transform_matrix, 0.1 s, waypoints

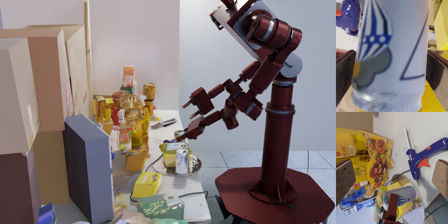R 209 -291 172, 83 22 -51, -49 -14 -86, 74. L 276 -100 108, 75 -31 -58, 34 94 -6, 60. Camera 537 1776 934, -10 -93 -34, -99 10 0
right matrix: 0.262 -0.490 0.831 0.209 -0.965 -0.143 0.219 -0.291 0.011 -0.860 -0.511 0.172; gripper: 0.074
left matrix: -0.564 0.338 0.753 0.276 0.151 0.939 -0.309 -0.100 -0.812 -0.061 -0.581 0.108; gripper: 0.060

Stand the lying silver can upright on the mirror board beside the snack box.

right matrix: 0.272 -0.488 0.829 0.209 -0.962 -0.144 0.231 -0.288 0.006 -0.861 -0.509 0.172
left matrix: -0.567 0.339 0.750 0.276 0.145 0.938 -0.315 -0.100 -0.811 -0.070 -0.581 0.108; gripper: 0.019
